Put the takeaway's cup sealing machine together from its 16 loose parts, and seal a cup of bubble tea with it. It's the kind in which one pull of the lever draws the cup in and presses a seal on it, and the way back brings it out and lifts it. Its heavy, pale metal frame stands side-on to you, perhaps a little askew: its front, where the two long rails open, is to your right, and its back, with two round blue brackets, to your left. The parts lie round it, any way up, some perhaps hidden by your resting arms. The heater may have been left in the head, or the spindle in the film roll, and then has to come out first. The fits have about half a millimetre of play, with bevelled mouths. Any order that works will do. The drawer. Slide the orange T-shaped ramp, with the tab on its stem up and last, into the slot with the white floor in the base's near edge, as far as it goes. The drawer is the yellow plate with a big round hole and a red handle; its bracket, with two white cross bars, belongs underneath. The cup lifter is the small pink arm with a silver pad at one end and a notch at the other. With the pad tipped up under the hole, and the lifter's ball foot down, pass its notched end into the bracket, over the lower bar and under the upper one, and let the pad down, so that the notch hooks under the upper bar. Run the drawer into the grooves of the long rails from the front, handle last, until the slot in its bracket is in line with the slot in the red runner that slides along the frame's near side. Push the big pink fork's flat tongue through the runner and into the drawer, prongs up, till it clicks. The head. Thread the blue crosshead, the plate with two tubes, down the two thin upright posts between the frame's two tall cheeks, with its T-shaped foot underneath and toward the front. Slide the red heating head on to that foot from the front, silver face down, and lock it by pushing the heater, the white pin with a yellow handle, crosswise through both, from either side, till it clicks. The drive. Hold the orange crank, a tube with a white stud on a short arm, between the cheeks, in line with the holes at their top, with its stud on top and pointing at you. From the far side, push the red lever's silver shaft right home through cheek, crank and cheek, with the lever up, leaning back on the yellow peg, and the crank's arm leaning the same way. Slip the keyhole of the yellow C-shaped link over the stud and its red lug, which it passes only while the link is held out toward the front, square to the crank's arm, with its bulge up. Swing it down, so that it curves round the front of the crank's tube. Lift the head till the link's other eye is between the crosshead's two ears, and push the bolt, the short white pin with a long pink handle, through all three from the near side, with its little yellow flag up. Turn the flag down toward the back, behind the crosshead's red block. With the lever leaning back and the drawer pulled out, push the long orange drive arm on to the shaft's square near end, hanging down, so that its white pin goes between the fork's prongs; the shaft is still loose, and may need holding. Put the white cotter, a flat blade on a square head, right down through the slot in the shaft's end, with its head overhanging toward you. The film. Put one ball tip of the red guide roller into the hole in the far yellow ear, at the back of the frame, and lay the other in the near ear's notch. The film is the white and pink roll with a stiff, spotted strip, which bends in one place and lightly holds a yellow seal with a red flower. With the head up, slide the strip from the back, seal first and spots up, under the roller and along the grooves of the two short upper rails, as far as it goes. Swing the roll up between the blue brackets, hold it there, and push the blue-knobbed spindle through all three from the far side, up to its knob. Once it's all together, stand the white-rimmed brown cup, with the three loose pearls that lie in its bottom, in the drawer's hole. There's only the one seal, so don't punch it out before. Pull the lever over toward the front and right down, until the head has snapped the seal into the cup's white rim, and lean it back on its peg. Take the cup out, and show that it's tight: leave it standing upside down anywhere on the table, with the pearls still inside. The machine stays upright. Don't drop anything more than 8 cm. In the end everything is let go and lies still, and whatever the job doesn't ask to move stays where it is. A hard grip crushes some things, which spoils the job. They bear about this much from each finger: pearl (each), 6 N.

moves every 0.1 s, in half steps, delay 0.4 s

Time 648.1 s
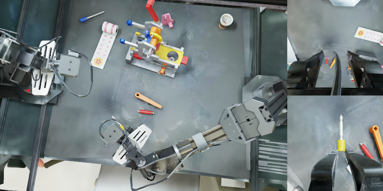C579 R487707261468579551562477575012 L441671298523597497508501600048

R509482507526468481490
R508482503528468481490
R508482501528468481490
R508486499528468479490
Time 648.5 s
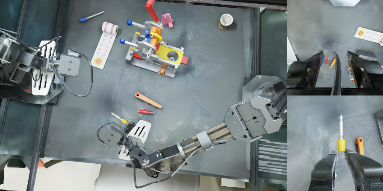C579 R489704267466574558543457580012 L441671298523597497508501600048

R508484501526468479490
R506484503526470477490
R506486501528472477490
R506488501528472477490
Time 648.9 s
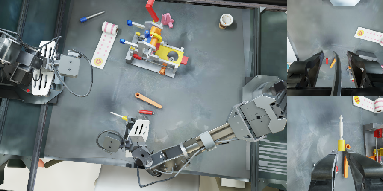C579 R490701270464568564521440577012 L441671298523597497508501600048

R508490501528472477490
R508488501528472477490
R508490501528474477490
R508488501528474477490
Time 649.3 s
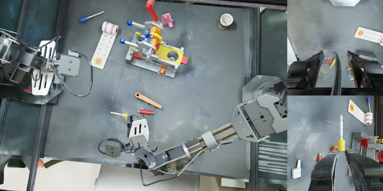C579 R491699273462562568499426567012 L441671298523597497508501600048

R506490499530474475490
R506490497530474475490
R506492499529476473490
R508490499527476473490
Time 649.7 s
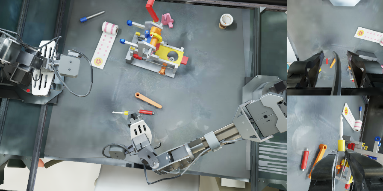C579 R492697276460556573477417551012 L441671298523597497508501600048

R506492501528478475490
R506492501528478475490
R506496495518484484490
R506498495520484482490
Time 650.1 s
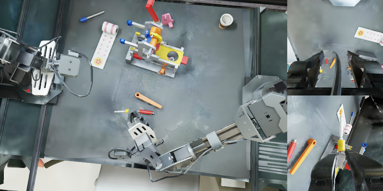C579 R493696278458550576457415531012 L441671298523597497508501600048

R506496495526482477490
R506496497527480473490
R506496499529480471490
R504498496520486482490
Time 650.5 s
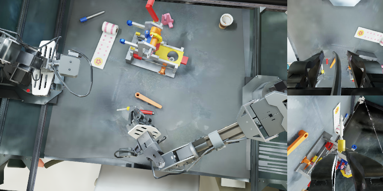C579 R494694280456544578444419515012 L441671298523597497508501600048

R501498492509492493490
R503502490
R503500490
R501502488
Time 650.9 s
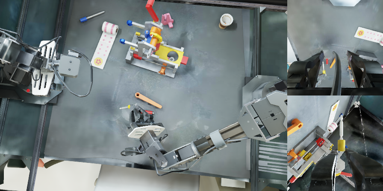C579 R494693281454539580431427496012 L441671298523597497508501600048

R501502488
R501504488
R503504488
R501504490
